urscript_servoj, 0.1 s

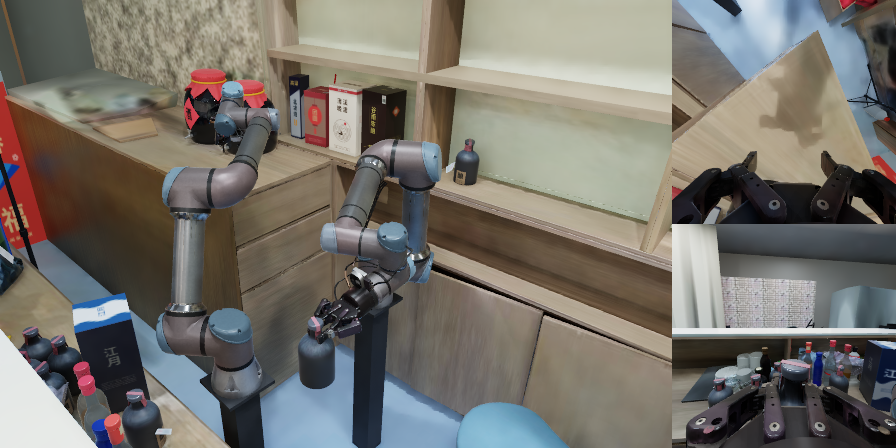R joints 210 -80 94 0 122 8, -318 264 336, 4 98 -21, 100 -4 0, 29. L joints 40 -63 48 -103 -80 -15, 640 -179 453, 43 -24 -87, 53 85 2, 88. Camera -1034 904 1119, 63 -62 -46, -70 -71 0
servoj([3.6635, -1.3935, 1.6341, 0.0022, 2.1217, 0.1367]) # right
rq_move(169) # right
servoj([0.7003, -1.0960, 0.8436, -1.7917, -1.3997, -0.2596]) # left
rq_move(0) # left

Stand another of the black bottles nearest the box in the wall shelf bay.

servoj([3.7686, -1.6072, 1.7553, 0.0731, 1.9672, 0.0941]) # right
rq_move(254) # right
